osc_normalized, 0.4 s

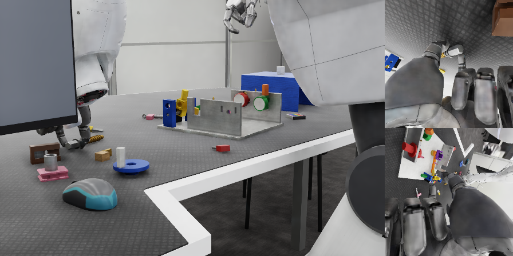R 460 -212 266, -51 41 -76, -86 -15 49, 26, tips -51 -79 196, -48 -112 195, -28 -79 94, -8 -80 88, 11 -86 81. L 478 374 13, 11 -25 -96, 93 35 2, 30, tips -50 79 190, -48 119 191, -26 85 90, -5 87 85, 13 92 75. Camera -397 926 251, 67 -72 -20, -73 -68 0

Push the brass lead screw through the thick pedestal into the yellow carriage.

[0.000, 0.000, 0.000, 0.000, 0.000, 0.000, 0.41, 0.000, 0.000, 0.000, 0.000, 0.000, 0.000, 0.000, 0.000, 0.000, 0.000, 0.000, 0.000, 0.000, 0.000, 0.000, -0.002, -0.002, -0.002, 0.008, 0.003, -0.009, 0.96, 0.028, 0.053, -0.023, 0.016, -0.043, -0.014, 0.000, 0.000, 0.000, 0.000, 0.000, 0.000, 0.000, 0.000, 0.000]
